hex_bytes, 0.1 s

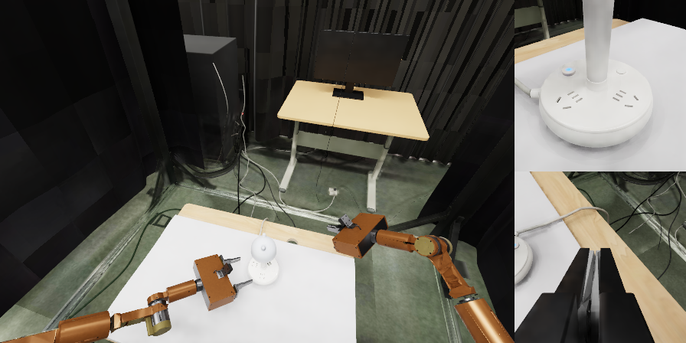R 252 669 509, -54 57 62, 75 -1 66, 0. L -46 806 432, 85 28 46, 48 -1 -88, 84. Base. Camera 891, 0 64 77, 100 -1 0

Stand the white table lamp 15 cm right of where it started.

800800800800800800FFF7D57F380E8077EE80700A800800800
